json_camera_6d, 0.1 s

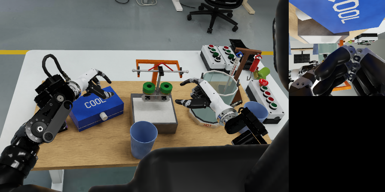R 109 -9 805, -96 -21 20, 29 -78 55, 57, tips -47 117 181, -48 192 195, -54 128 145, -73 134 134, -93 140 125. L -109 -26 852, 83 16 53, -26 -73 63, 46, tips 34 102 190, 36 182 201, 41 122 149, 63 127 142, 84 130 134. Camera 742, 10 -71 -70
{"right": {"position": [0.109, -0.009, 0.805], "rotation": [-0.037, -0.583, -0.812, 0.290, -0.784, 0.549], "gripper": 0.057, "thumb": [-0.047, 0.117, 0.181], "index": [-0.048, 0.192, 0.195], "middle": [-0.054, 0.128, 0.145], "ring": [-0.073, 0.134, 0.134], "little": [-0.093, 0.140, 0.125]}, "left": {"position": [-0.109, -0.026, 0.852], "rotation": [-0.487, 0.664, 0.567, -0.256, -0.729, 0.634], "gripper": 0.046, "thumb": [0.034, 0.102, 0.190], "index": [0.036, 0.182, 0.201], "middle": [0.041, 0.122, 0.149], "ring": [0.063, 0.127, 0.142], "little": [0.084, 0.130, 0.134]}}

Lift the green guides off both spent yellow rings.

{"right": {"position": [0.098, -0.013, 0.837], "rotation": [0.146, -0.656, -0.740, 0.323, -0.675, 0.663], "gripper": 0.065, "thumb": [-0.047, 0.118, 0.181], "index": [-0.048, 0.192, 0.195], "middle": [-0.054, 0.128, 0.145], "ring": [-0.073, 0.134, 0.134], "little": [-0.093, 0.140, 0.125]}, "left": {"position": [-0.052, -0.024, 0.833], "rotation": [-0.249, 0.752, 0.611, -0.307, -0.659, 0.686], "gripper": 0.066, "thumb": [0.034, 0.099, 0.189], "index": [0.036, 0.187, 0.200], "middle": [0.041, 0.122, 0.149], "ring": [0.063, 0.127, 0.142], "little": [0.084, 0.130, 0.134]}}
